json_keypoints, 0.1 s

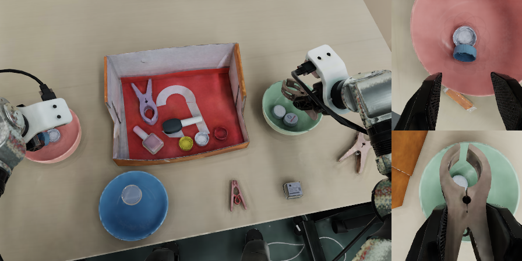R 377 -247 111, 43 24 -87, 37 -93 -7, 32. L 373 291 90, 31 11 -94, -89 -31 -33, 45. Camera 90 3 665, 41 -4 -91, -11 -99 0
{"right": {"points": [325.1, -275.4, 215.2, 367.4, -222.7, 112.7, 386.5, -271.2, 108.9]}, "left": {"points": [335.7, 277.2, 202.9, 344.3, 280.7, 78.9, 402.2, 301.0, 100.6]}}

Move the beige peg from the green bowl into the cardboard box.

{"right": {"points": [310.4, -260.3, 246.6, 373.3, -220.9, 151.8, 380.3, -239.7, 150.8]}, "left": {"points": [335.7, 277.2, 202.9, 344.7, 280.9, 79.0, 401.8, 300.9, 100.4]}}
